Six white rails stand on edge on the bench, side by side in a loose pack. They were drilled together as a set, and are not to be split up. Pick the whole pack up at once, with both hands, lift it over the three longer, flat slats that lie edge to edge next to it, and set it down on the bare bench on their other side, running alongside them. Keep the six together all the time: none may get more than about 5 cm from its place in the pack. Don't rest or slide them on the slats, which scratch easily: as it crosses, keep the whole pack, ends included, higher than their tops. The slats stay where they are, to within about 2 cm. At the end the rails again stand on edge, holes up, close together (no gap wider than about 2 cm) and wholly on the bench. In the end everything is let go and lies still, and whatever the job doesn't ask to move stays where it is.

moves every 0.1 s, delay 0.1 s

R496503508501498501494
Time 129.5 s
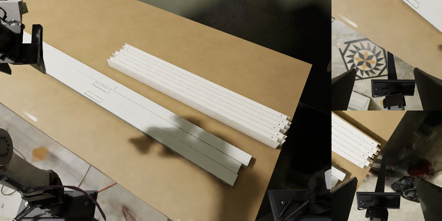C556 R623611366498587549600501501087 L411615362500589545600499502087

R491506516501495502494
R481513534503489504480
R471519547504484506483
R464524552504480507474
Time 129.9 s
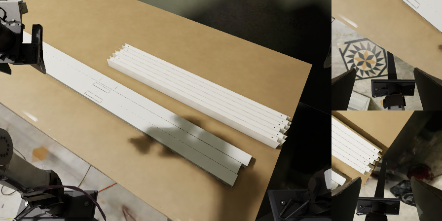C556 R621614373495585552600502506070 L411615362500589545600499502087

R460525551503479508482
R457525548504478508473
R454525547505477509482
R451526543505477509475
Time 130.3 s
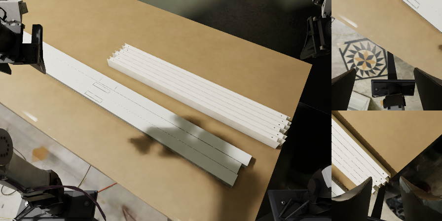C556 R609623391479582553596508526036 L411615362500589545600499502087

R449529540504477509484
R446531536504477509483
R444532534504477509491
R442534529504476509489
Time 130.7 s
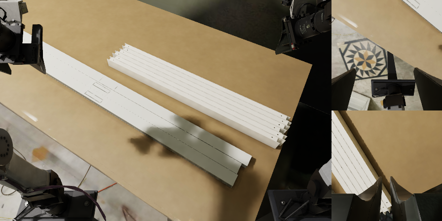C556 R594633406461577552588513547009 L411615362500589545600499502087

R441535525504476509495
R440535521505476509500
R440536517505477510500
R439538511504477510500
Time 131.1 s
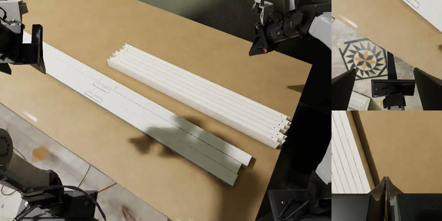C556 R576645416445570546574515566000 L411615362500589545600499502087

R439540507503476510500
R438542502503476510500
R438541499504476510500
R443536496504478509500
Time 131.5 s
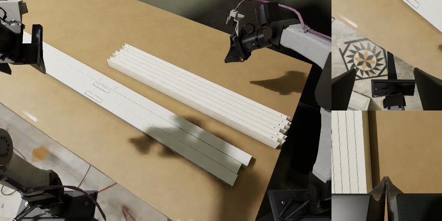C556 R560657420432564536559517579000 L411615362500589545600499502087

R448533494504480509500
R461523495503484507500
R472514496502488506500
R482503499503492505500
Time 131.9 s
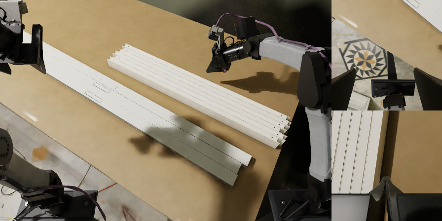C556 R544671419422558523540519589000 L411615362500589545600499502087

R488494503504494504500
R490491503503495504500
R491492503503496503500
R491492503503496503500
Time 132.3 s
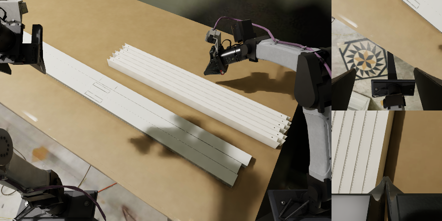C556 R542672418420556521537519591000 L411615362500589545600499502087

R492493503502497503500
R493494502502497502500
R495496500
R497498500
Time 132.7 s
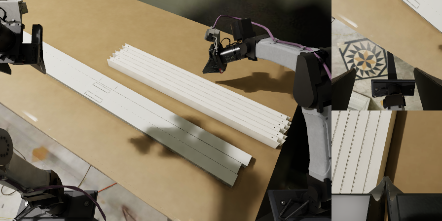C556 R541671419418554520535518592000 L411615362500589545600499502087

hold
hold
hold
hold
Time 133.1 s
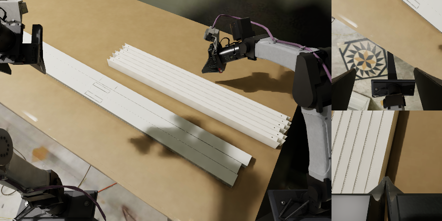C556 R540670419418554520534518592000 L411615362500589545600499502087

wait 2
R502512502
R503524503
R502530501
R503532496
R499527486497501499500
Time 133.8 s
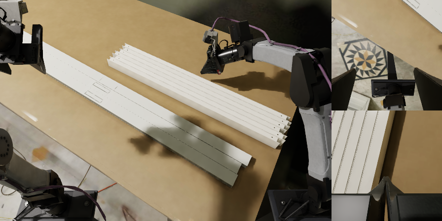C556 R539674421417552521533516593000 L411615362500589545600499502087

R494521478497501499500
R490515473496501499500
R490505474497501499500
R492493479
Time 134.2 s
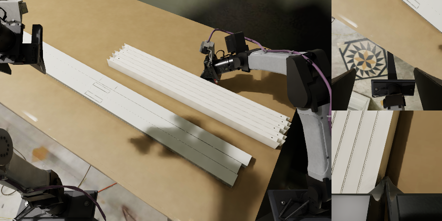C556 R537683417418553520533516593000 L411615362500589545600499502087

R493494479497501500500
R491494478496501500500
R490494479497500500500
R489494478497500500500
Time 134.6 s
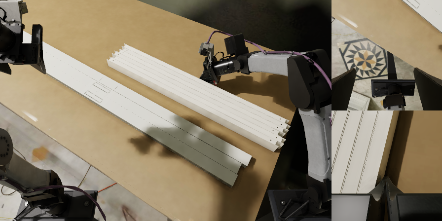C556 R537683415418553521534515593000 L411615362500589545600499502087

R489494477497500501500
R489494477497500501500
R489494476496500501500
R490494478496499501500
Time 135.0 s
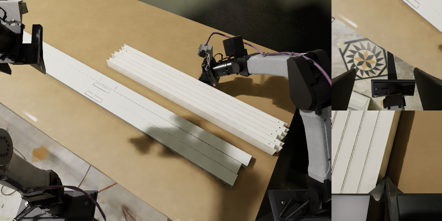C556 R535682413419554522535514593000 L411615362500589545600499502087

R492494481496499501500
R493494483497499501500
R493493483497499501500
R493493483497499501500
R494494483497499501500
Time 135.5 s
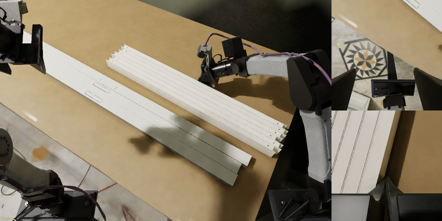C556 R534683412419554522535515592000 L411615362500589545600499502087

R494493486497499501500
R495493491498499502500
R497493496
R499493498
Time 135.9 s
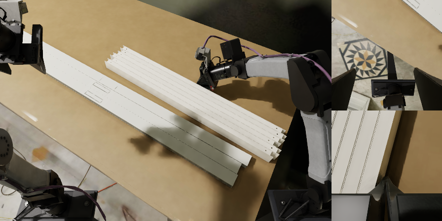C556 R533683408419555521535517592000 L411615362500589545600499502087

R499494500
R499494500
R499495501
R500496501
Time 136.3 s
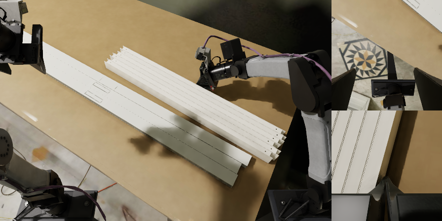C556 R533682407419555520535518592000 L411615362500589545600499502087

R500497501
R500498502
hold
hold
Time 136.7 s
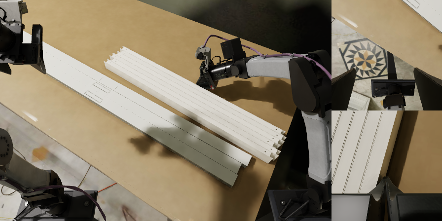C556 R533681407418554520534518592000 L411615362500589545600499502087

R501500502
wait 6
R503498505
R505496508
R512483511
R519471515
R525455510503501500514
R531443508506502500506
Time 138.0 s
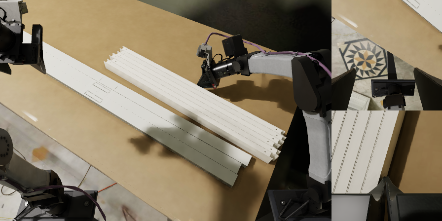C556 R534679406418555516533522592000 L411615362500589545600499502087

R545446504508504498513
R554457499508505496508
R566480492506507493525
R572500487503508491518
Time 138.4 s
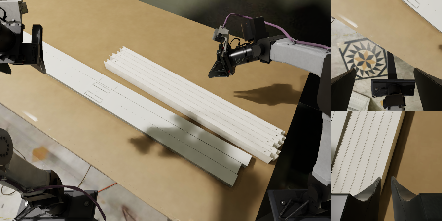C556 R546658404417552520533518593019 L411615362500589545600499502087

R573509481502508490528
R571510478503508489519
R568508473503507489529
R566508470504507489519
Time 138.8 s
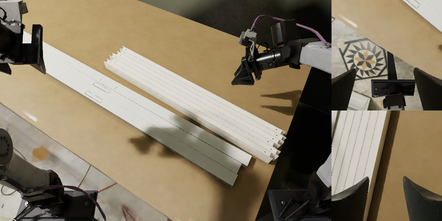C556 R567656395421556526541515590055 L411615362500589545600499502087

R563512466503507489524
R561516462502507489514
R557520458501507489512
R554522455501507489505
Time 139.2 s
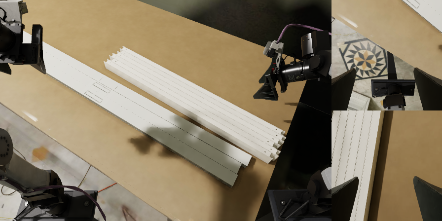C556 R584655382427559533547510588084 L411615362500589545600499502087

R548525451500506489500
R544528448499506489500
R538532446499505489500
R534534445498505489500
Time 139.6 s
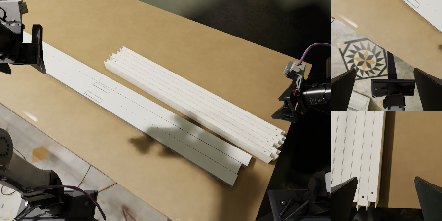C556 R597660364432563538553506584086 L411615362500589545600499502087

R529534449498505489500
R525533453498504490500
R521528465497503491500
R517523475496502492500
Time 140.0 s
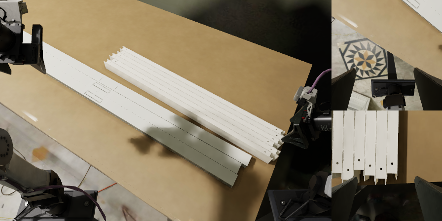C556 R603667348437565543558502582086 L411615362500589545600499502087

R514518485496501493500
R511515489495502495500
R510514492494502495500
R510513492493502496500
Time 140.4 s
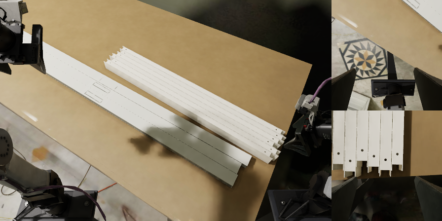C556 R604668345439566544557498582086 L411615362500589545600499502087

R510513492493503496500
R510513492493503496500
R508512494494502497500
R505509495495501498500
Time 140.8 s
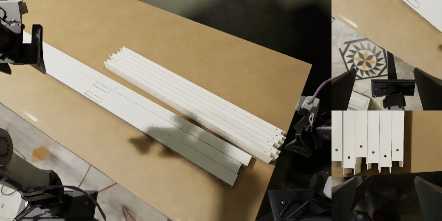C556 R606670344441568543558499581086 L411615362500589545600499502087

R503505497497501499500
R501502499
hold
hold
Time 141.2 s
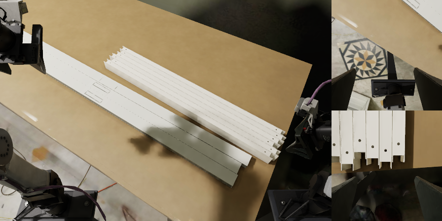C556 R607672343442571541559501581086 L411615362500589545600499502087

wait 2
R502509497
R504519495
R505524495
R505523497
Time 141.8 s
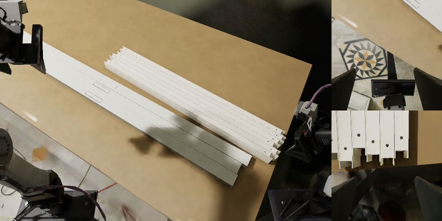C556 R608676341443571541560503580086 L411615362500589545600499502087

R499516502503498500500
R494510506503498500500
R493503506503498500500
R494501502
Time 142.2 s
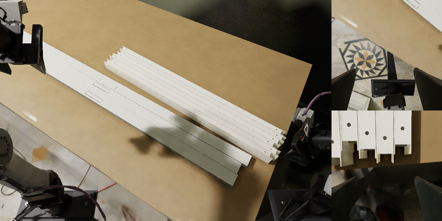C556 R609682341444571542560501580086 L411615362500589545600499502087

R496499501
R497499502
R497498503
R497498503
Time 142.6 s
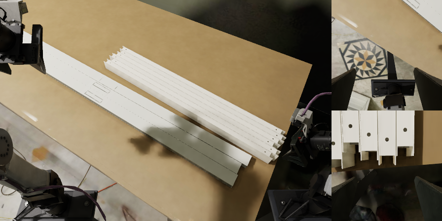C556 R608683341443571541560501580086 L411615362500589545600499502087

R497498502
R498498502
R499498502
R499499501
